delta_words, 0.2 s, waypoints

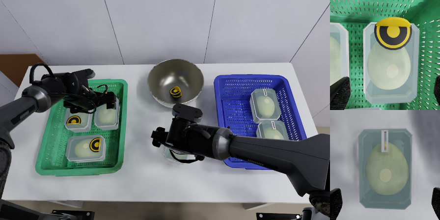R 21 608 225, 0 96 27, 95 8 -30, 99. L -243 603 361, 9 96 25, 99 -11 6, 91. Camera 728, -3 87 50, 100 4 0

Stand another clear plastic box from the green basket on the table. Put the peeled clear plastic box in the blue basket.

R right 1 down 42 away 17 tipleft 1 open 1 L right 4 down 43 away 11 tipaway 0 close 1
